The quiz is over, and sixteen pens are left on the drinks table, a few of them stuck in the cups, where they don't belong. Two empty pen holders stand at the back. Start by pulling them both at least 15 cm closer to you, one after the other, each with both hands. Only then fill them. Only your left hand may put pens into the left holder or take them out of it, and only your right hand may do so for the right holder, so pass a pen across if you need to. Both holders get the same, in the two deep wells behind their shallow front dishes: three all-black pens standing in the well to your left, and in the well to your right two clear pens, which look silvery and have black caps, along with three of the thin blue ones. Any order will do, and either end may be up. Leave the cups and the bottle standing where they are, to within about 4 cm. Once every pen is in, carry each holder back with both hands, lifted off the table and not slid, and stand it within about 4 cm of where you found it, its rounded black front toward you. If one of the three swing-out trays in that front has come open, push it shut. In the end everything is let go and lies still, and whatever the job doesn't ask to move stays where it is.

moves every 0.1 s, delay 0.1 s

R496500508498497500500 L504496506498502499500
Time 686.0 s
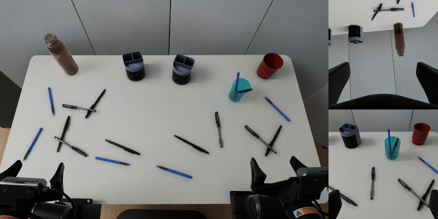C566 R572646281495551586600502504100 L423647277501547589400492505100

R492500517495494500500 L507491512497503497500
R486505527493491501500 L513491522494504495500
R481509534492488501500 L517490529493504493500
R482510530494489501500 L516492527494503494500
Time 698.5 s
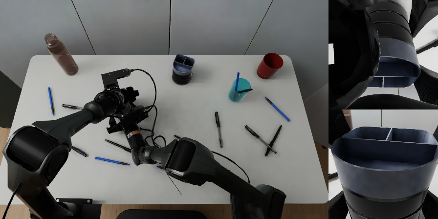C566 R457705344459523588590499543080 L457695351486584552404501473081

R503501501 L501500501
R502501501
hold
hold
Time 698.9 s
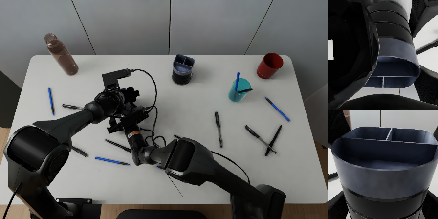C566 R458705345459522589591499542080 L458695351487584553404501473081

hold
hold
R500500500499500500519 L500499501500500500518
R500500500499500500519 L500499501500500500518
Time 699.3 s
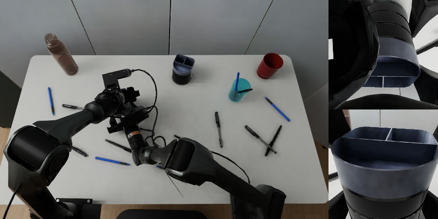C566 R458705345459522589591499542084 L458695351487584553404501474084

R500500500500500500512 L500499501500500500511
hold
hold
hold
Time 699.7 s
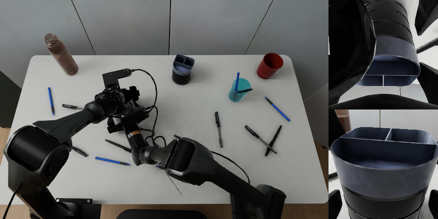C566 R458705345459522589591499542099 L458695351487584553403501474098

hold
R501498494 L502499494
R503497489 L503498488
R505494481 L505495480
R505489475 L508493474
R506483472499498501500 L507494481
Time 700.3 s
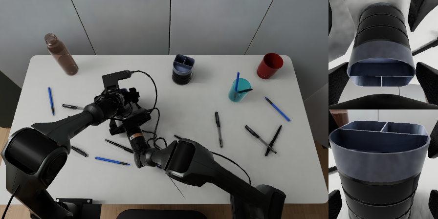C566 R461706342460523589591498541099 L458694348486584553404501474098

R508479472497498502500 L504496489
R516476474493497502500 L502498495
R523475475489495503500 L501499496
R522479479489495503500 L501499496
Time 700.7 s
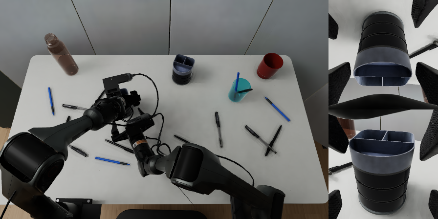C566 R465700333459527587590500543099 L459693345486584553404501473098

R524484478486494503500 L501499496
R527487479483493502500 L501499497
R525490482484494502500 L501499498
R527492481483494502500
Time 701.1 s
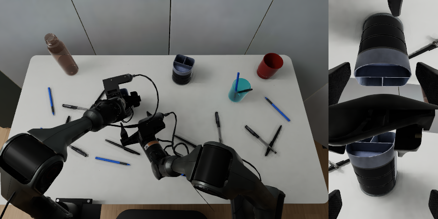C566 R475693327454538580588511546099 L459693344486584553404501474098

R530494479481494502500
R524497482484495501500
R525499480483496501500 L500499499
R528500477481496501500 L500498498
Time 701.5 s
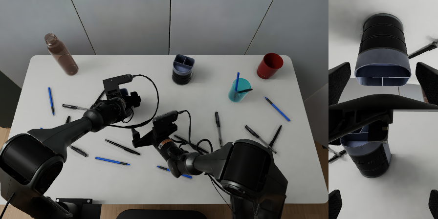C566 R484691322450551570586523545099 L459693344486584553404501474098

R521501481485496500500 L500499498
R522502481483497500500 L501498497
R525502479480497499500 L501497496500501499500
R530503480477499497500 L502494492500502497500
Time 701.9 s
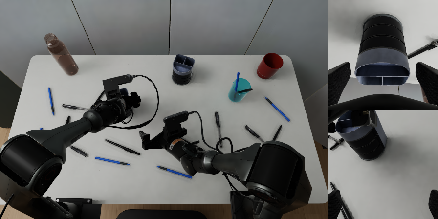C566 R492690316447562558585533541099 L459692343486584553403501474098

R532505482475501494500 L503491489500503495500
R530503493477503491500 L506488483500506492500
R528501503479506489500 L509486480501509490500
R522495519484508488500 L514487477502512488500
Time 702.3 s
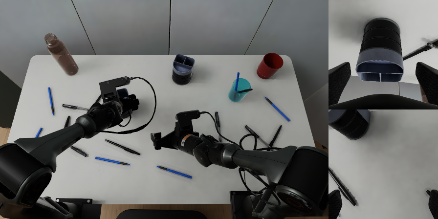C566 R503691313453578541588538528099 L460689338492584553403505477098

R519491530488510486500 L518488476503514487500
R516492528493509488500 L516490482503512490500
R515495531495508487500 L517492486504512490500
R514496533496510488500 L519492488505512490500
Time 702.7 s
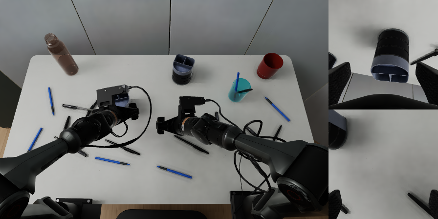C566 R508688322466587535594531513099 L464685330509583555402517490098

R514495537497511487500 L521492487505513490500
R514494540498511488500 L523492491506513490500
R513494541499512488500 L525492494508513491500
R512495542500512488500 L526492496509513491500
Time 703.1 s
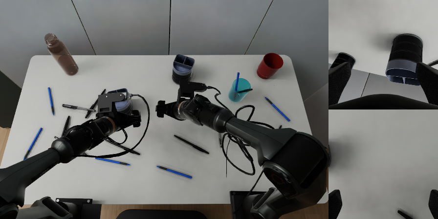C566 R510686334480591536598521500099 L469683325524579556404526504098

R510497528500508491500 L520494498507509493500
R510498529500509492500 L523493502508510494500
R509499533501510491500 L526493506510511494500
R509498539502511491500 L530493507512512494500
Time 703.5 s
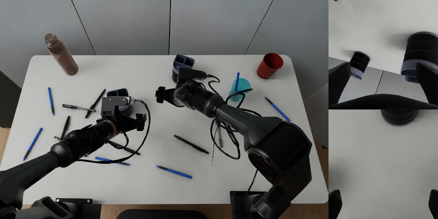C566 R512685346492592538599513490099 L475681325536573559407532517098

R509499540503512490500 L535498514514512496500
R508502540503513490500 L537500521517511497500
R507502532502511492500 L531500523515508497500
R507504525502509493500 L530499529516506498500
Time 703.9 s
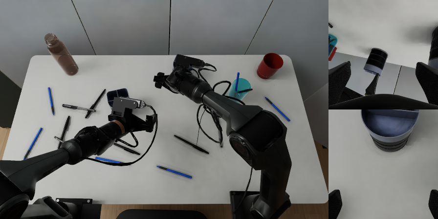C566 R513685359504591541597506477099 L485682327547564561412532534098

R506504520501507494500 L531501533516505499500
R505505519502506495500 L533504537518505500500
R505503512501504496500 L523501528513503500500
R506503509501503496500 L520504528513502500500
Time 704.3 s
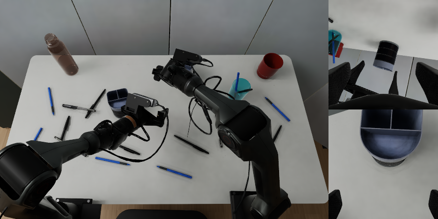C566 R512687367510590543595503470099 L495685336552554566415527545098

R506502507500503496500 L521508531514501501500
R505502508501503496500 L525512536516500502500
R505501506501502497500 L518508528512500501500
R505501504500502497500 L516510528512499501500
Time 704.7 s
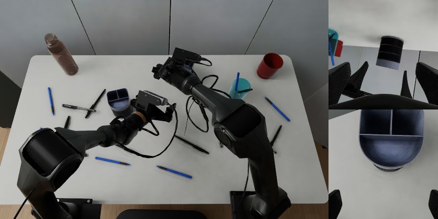C566 R513689369512589543595502468099 L502689344552547571415519550098

R505501504500501497500 L517513531513498502500
R504501504500501497500 L519517534515498503500
R505500502500501497500 L512511524511498502500
R505500502500501497500 L508510521510498501500
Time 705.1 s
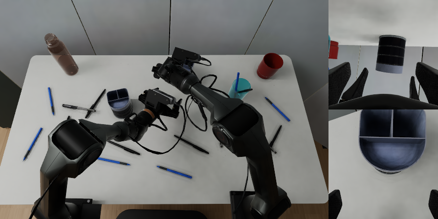C566 R513690370513589543595502467099 L508695352551541576415511551098

R505499501 L507510521509498501500
R505499501 L508510522509498501500
R505499501 L507510519508498501500
R505499501 L504505514507498500500
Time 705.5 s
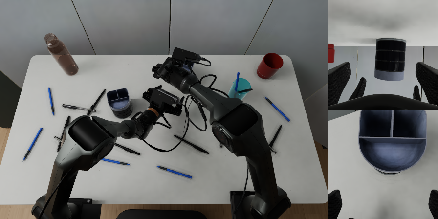C566 R513690370514589543594501467099 L511700357550536579414506552098

R504499501 L502504512506498500500
R503499501 L502503512505498500500
L502503512505498500500
L501503511505498500500
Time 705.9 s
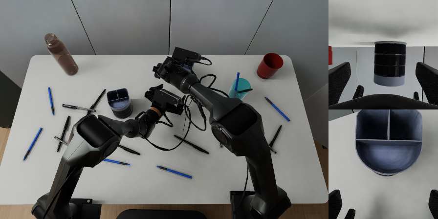C566 R514690370516589543594500467099 L512703360549534580414503551098

L500503511505498500500
R500501500 L500503511505498500500
L500502510504499499500
L499500508504499499500
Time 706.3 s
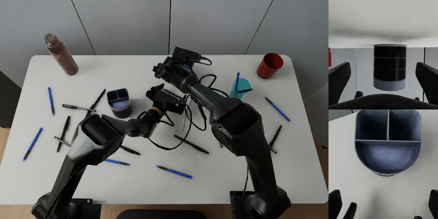C566 R514690370516589543594499467099 L513705362549533581414501551098

L498498507504498499500
L498497506503498499500
L498497506503499499500
L497497506503499500500
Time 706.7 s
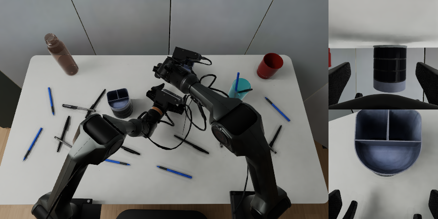C566 R514690370516589543594499467099 L513705362549532581414501551098

L498498505
L498499504
L498500503
L498500502
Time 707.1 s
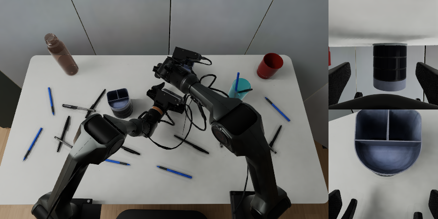C566 R514690370516589543594499467099 L513705363549530582414500551098

hold
hold
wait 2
R502503506 L502502506
R504505512 L504504511
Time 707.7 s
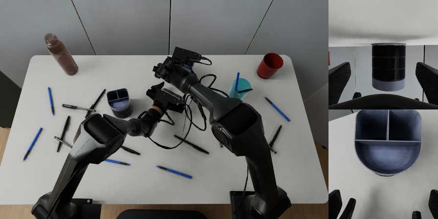C566 R514690371516589543594499467099 L513705364549530582414500551098

R508508522500501500500 L507508520
R511508528 L509512526
R512507532 L511512529
R512507532 L512511530499501501500
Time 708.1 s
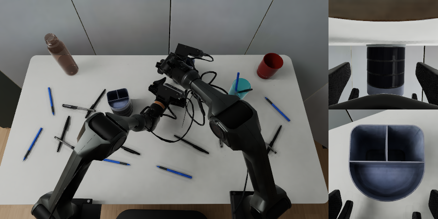C566 R517693378517589543594499465099 L515706371548528583413501549098

R510503528 L512507526
R508500523 L511505522
R504498517500500500500 L509503516
R502498512 L507502511
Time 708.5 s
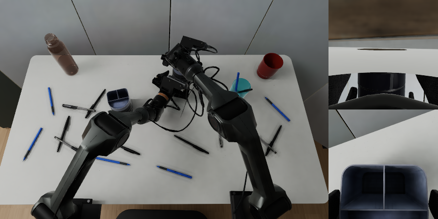C566 R522695388517588543594499465099 L519708381548528583413501549098

R500498506499499501495 L504503505498502501495
R498498502499499501495 L503504501498502501495
R498498500499499501492 L502504499499502501492
R497498499500499501492 L502503499499501501492
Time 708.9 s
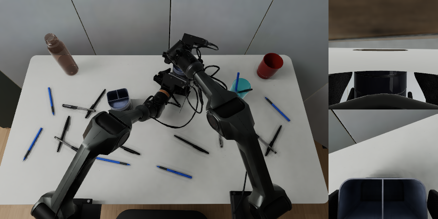C566 R523695390518589543593498464094 L520708383548528583413501550093

R497498499500499501492 L502502498499501501492
R497499499500499501492 L502501499499501500492
R497498500500499501492 L501501499499501500492
R498498499500499501492 L500501499499500500492
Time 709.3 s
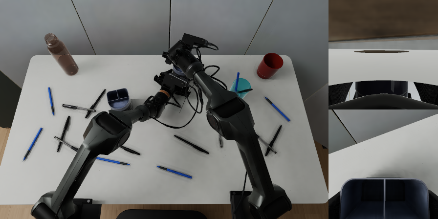C566 R522695390518589543593499464083 L520709383549529582414500551082

R499498499499500500492 L499501500499499500492
R499499499499500500495 L499501500499500500495
R499498499500500500495 L499501500499500500495
R499498500500500500506 L499501500499500500506
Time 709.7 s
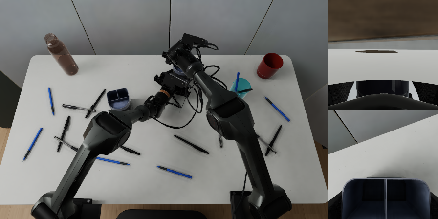C566 R522695390517589543594499465081 L520709383549529582414500552080

hold
R500495500 L499498500
R500493500 L499495500
R500488498 L499490498
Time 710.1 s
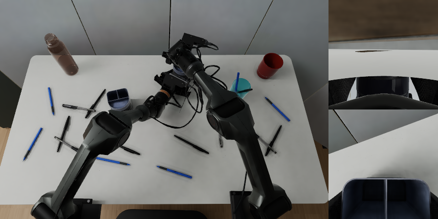C566 R522695390517589542593499464081 L521708383549529582414500552080

R500483497 L498485496
R500482487 L498484487
R500482478 L499484478
R499488469 L500489469
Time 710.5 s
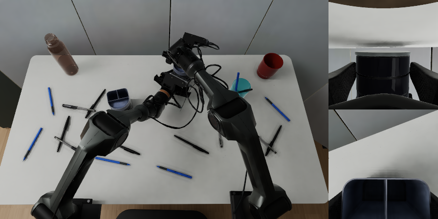C566 R522693387517590540593499464081 L521706379550531581415500552080

R498492464 L498494465
R497495460 L497496462503498499500
R496495459503498500500 L496497460503498500500
R496494473503498500500 L497496473
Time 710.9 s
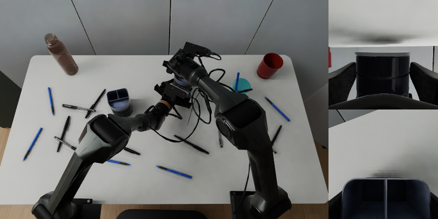C566 R523692374517590540593498463081 L521705367550531581415501553080

R496494473503499500500 L497495473
R496494469 L496496469
R497494475 L497496476
R497495473 L497497473
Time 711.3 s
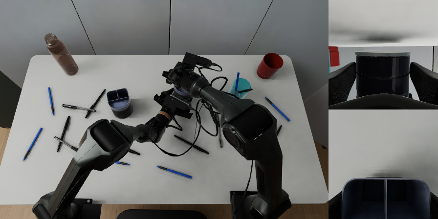C566 R523691364517590540593498464081 L521704356550531581415501552080

R497496471 L497497471502499500500
R497496476 L497497476
R497497478 L497499479
R497498480 L497500481
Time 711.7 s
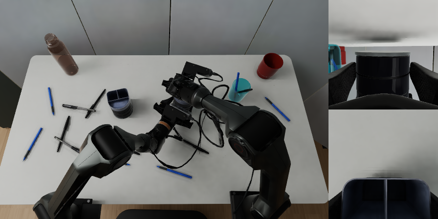C566 R522691355518590541593498464081 L521704347550531581415501552080

R497498481 L497500481
R497498487 L497500487
R497501491 L497502492
R498503494 L497505494
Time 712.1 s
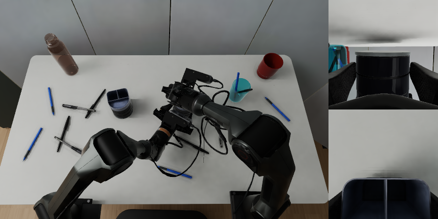C566 R522691349518589541593498464081 L521705342550530581415501552080

R498505494 L497506495
R497506495 L498507495
R497507497 L498508497
R498508498501499500500 L497509498
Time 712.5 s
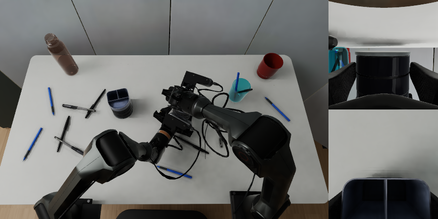C566 R522693348518589542593499464081 L521706340550530581415500552080

R497508499 L497509499
R498506499 L498507499
R498504500 L498505499
R499502500 L499503500
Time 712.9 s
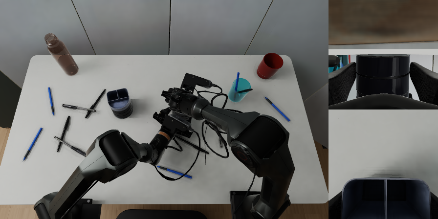C566 R522695347517589542593499464081 L520708340549530582415500552080

L499503500
L499503500
L499503500
L499502500
hold
